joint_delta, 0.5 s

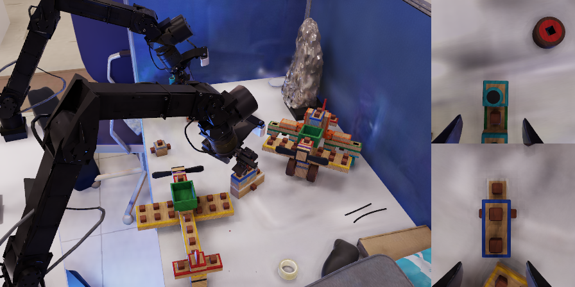R joints 11 120 102 -47 -2 -7, 487 -190 101, 36 13 -92, 34 -94 0, 55. L joints -12 120 105 -41 1 6, 514 165 113, 47 -18 -87, -36 -93 0, 54. Camera 161 -819 740, 31 71 -63, 92 -40 0

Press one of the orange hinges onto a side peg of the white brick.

R500542486553499500499 L500500500500500500499
